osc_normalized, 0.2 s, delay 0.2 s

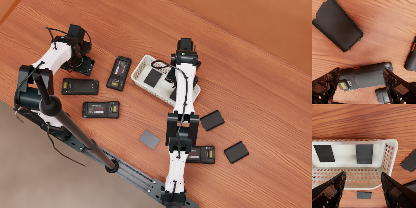R 386 -54 116, 0 0 -100, -2 -100 0, 59. L 251 339 61, 4 2 -100, 26 -97 -1, 78. Camera -54 -205 1394, 24 15 -96, 52 -85 0

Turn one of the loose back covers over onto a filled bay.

[0.000, 0.000, 0.000, 0.000, 0.000, 0.000, -0.20, 0.062, 0.063, -0.004, -0.007, -0.004, 0.223, -0.63]
